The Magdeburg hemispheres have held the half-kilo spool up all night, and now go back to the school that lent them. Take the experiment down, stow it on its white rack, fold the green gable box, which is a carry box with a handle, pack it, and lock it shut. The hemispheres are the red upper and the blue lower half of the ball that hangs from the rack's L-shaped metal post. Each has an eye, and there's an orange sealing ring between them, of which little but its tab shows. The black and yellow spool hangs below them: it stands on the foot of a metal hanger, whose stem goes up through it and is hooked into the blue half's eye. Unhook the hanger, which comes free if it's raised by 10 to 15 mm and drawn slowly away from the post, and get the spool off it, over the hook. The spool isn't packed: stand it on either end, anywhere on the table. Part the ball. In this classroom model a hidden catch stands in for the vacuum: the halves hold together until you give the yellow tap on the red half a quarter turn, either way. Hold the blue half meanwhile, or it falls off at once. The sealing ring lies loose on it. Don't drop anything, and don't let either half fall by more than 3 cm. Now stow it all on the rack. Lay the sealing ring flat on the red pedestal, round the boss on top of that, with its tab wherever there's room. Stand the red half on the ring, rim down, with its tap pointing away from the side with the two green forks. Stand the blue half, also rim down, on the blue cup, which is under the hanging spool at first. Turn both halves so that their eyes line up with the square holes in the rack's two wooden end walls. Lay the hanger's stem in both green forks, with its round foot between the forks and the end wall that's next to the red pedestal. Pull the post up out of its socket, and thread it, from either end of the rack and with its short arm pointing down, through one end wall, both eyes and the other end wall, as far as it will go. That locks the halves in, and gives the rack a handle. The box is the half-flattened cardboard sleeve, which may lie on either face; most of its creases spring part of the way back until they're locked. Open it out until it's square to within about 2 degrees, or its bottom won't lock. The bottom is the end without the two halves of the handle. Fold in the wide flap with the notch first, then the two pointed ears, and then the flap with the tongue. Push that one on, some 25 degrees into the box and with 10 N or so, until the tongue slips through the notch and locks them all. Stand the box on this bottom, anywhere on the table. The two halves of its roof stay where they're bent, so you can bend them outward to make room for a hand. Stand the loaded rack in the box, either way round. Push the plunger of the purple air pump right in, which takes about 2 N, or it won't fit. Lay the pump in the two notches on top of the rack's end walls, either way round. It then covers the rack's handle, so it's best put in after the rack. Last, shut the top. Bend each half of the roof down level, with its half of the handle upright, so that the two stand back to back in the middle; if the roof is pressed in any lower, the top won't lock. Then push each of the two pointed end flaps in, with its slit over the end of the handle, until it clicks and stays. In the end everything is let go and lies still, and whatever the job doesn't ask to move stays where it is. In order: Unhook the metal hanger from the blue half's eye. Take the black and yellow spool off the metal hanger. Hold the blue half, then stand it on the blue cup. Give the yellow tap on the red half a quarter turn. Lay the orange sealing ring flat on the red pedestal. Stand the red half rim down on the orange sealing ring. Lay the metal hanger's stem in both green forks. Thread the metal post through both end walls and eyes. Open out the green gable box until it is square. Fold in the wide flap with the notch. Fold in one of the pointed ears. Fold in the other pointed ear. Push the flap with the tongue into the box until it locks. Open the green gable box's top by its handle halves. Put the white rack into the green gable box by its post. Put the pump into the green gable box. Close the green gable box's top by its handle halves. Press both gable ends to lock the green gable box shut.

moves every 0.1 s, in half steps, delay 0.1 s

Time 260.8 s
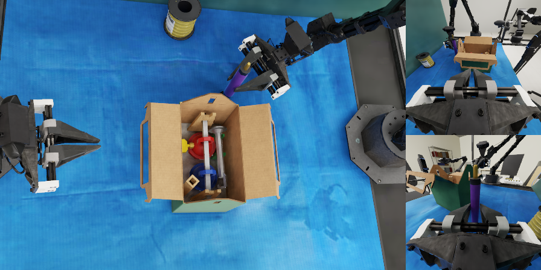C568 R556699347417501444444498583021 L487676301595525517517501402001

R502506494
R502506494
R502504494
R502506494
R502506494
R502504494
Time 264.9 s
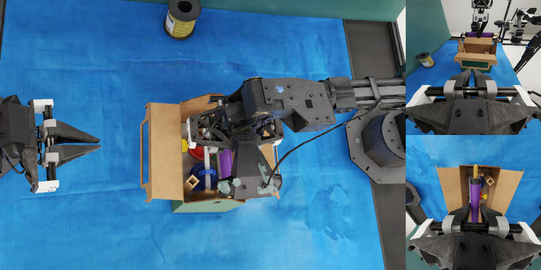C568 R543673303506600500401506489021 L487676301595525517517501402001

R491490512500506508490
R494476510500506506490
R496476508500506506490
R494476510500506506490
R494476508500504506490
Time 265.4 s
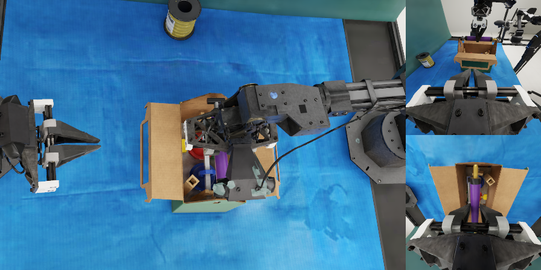C568 R542675304505600501401505490021 L487676301595525517517501402001

R496476506498504506490
R494476508498504506490
R496478506498504506490
R496482506500504506490
R498482504
R498486502
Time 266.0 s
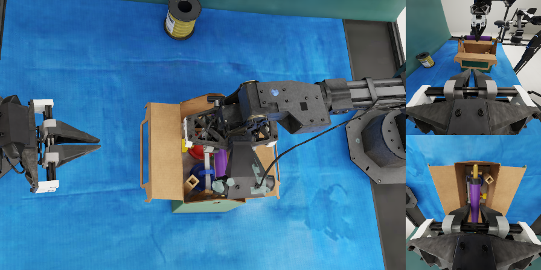C568 R542673304503600501400503492021 L487676301595525517517501402001

R500492502
R500496502
hold
hold
hold
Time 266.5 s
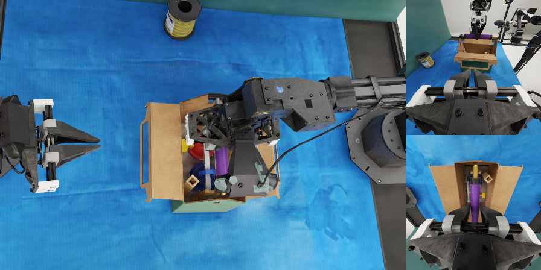C568 R542672304502600500400502492021 L487676301595525517517501402001

R504508502500500498490
R506512504
R508518504
R508520504500500494490
R506528502
R506540498
R504548498
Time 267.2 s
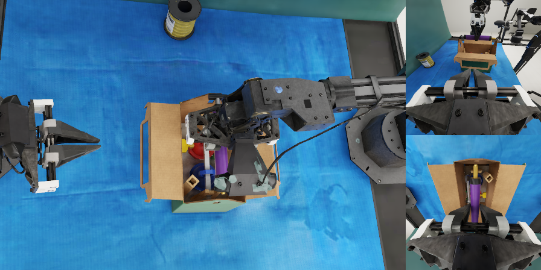C568 R542675305502600500400502493021 L487676301595525517517501402001

R504552498
R504550498
R506554498
R506554498
R506554498
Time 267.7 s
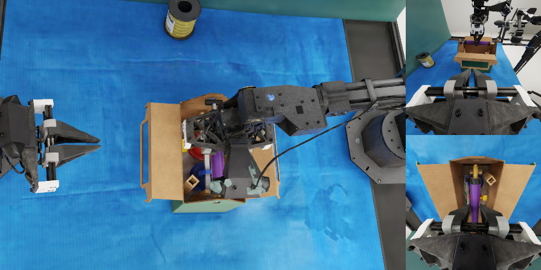C568 R542682305501600500400501493021 L487676301595525517517501402001

R504552498
R506554498500498494490
R506544498500498494490
R506540498500498494490
R506540498500498494490
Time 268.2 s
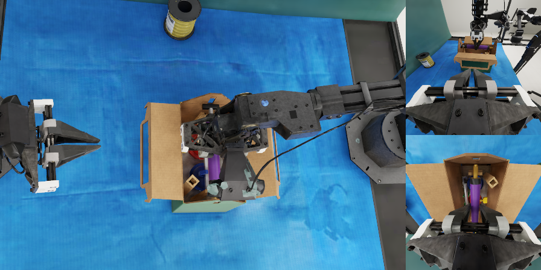C568 R542687305500600500400500493021 L487676301595525517517501402001

R506538498500498494490
R508540498500498492490
R508540498500498492490
R508538498500498492490
R504528498500498494490
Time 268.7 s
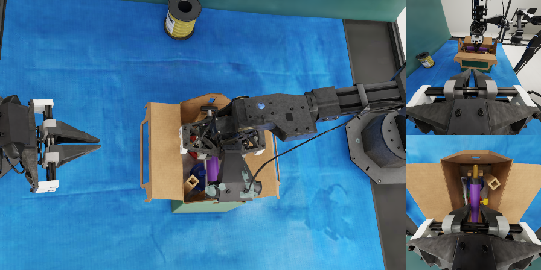C568 R542690305501600500400501493021 L487676301595525517517501402001

R502520498500498496490
R502518498
R502518498
R504518498
R504520498
R504518498
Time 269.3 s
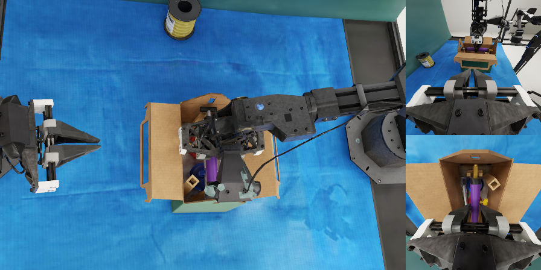C568 R542691305500600500400500492021 L487676301595525517517501402001

R504516498
R502512500
R502508498
R502506498
R502502498
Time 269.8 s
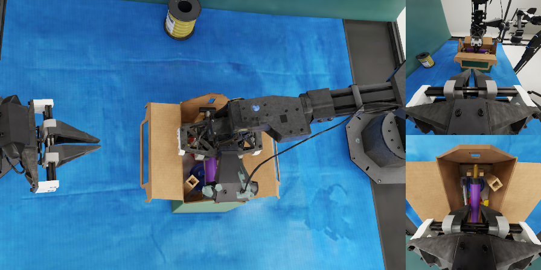C568 R542692305502600500400502492021 L487676301595525517517501402001

hold
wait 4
R500500498500500500516 L520536505514498505500
R500500498500500500516 L538572510526498509500
R498498498500500502513 L555590513517496513500
R498496500 L566588503505500514500
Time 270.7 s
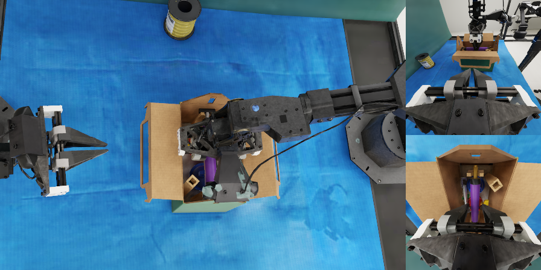C568 R542693305502600500400502492036 L493686301594527520518510402001

R494472498 L566590501487500515496
R492446498500500504500 L562592503477502515500
R490422498 L534560506483502511500
R492408498500500506500 L510526506494502506500
R504396502496502504500
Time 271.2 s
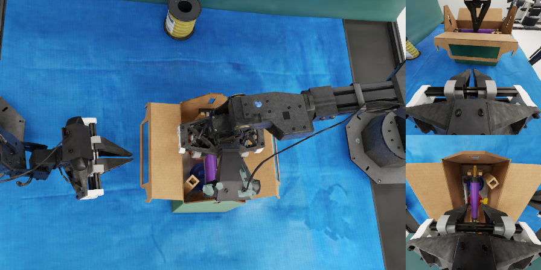C568 R541685305503600500400503492036 L502702302591539516516502401000

R516390505494504504500
R536420506475516513500 L500496504
R550450506457528524500 L500496506
R556474509442548537492 L500496506
R554484509436562545492 L500496504
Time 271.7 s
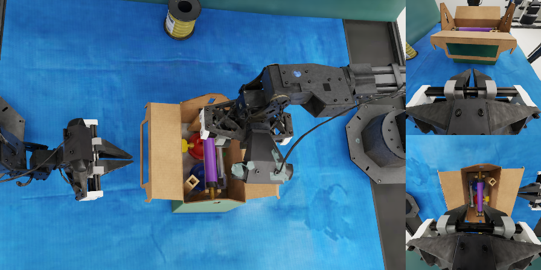C568 R550672304492597479400493505033 L502702301591539515516502401000

R554486505438572549490 L500496504
R552486503442578549494
R550488500446580549492
R550490500450578548495
R552492509456576542492
